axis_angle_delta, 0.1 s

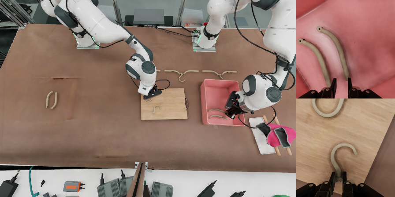R 492 24 32, 1 0 -100, 39 -92 0, 17. L 638 592 45, 0 0 -100, -85 53 0, 25. Camera 839 27 932, -32 0 -95, -1 100 0

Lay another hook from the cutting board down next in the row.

right position: -0.3 -0.4 1.1; rotation: -0.09 0.99 -0.11 0.5; gripper: 0.0
left position: 0.0 0.0 0.0; rotation: -0.82 -0.37 0.44 0.1; gripper: 2.5
